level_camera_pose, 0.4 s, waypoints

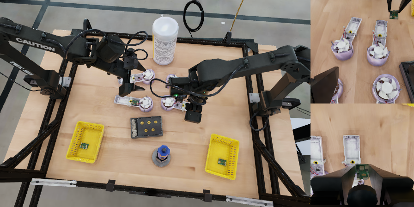R 156 679 262, 2 100 0, -23 0 -97, 22. L -42 613 345, 76 65 -2, -3 0 -100, 79. Camera 790, 1 93 37, 100 -1 0
R539670316502600500477500403022 L489653336576565498497500400079

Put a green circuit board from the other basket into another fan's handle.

R534676324501600500478500402011 L490653336576565498497500400080
